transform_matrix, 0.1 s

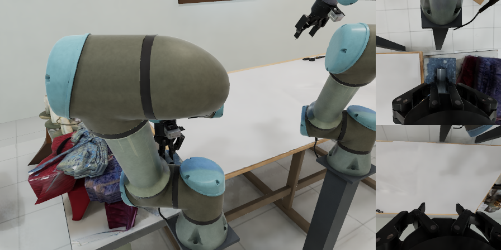R 372 -382 524, 48 1 -88, -2 100 0, 88. L 275 314 187, 0 0 -100, 4 100 0, 24. Camera -477 620 788, 77 -40 -50, -47 -88 -1
right matrix: -0.879 -0.017 0.476 0.372 -0.015 1.000 0.008 -0.382 -0.476 -0.001 -0.880 0.524; gripper: 0.088
left matrix: -0.999 0.042 0.001 0.275 0.042 0.999 0.004 0.314 -0.001 0.004 -1.000 0.187; gripper: 0.024

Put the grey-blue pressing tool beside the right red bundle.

left matrix: -1.000 0.031 0.007 0.271 0.031 1.000 0.000 0.321 -0.007 0.000 -1.000 0.147; gripper: 0.000
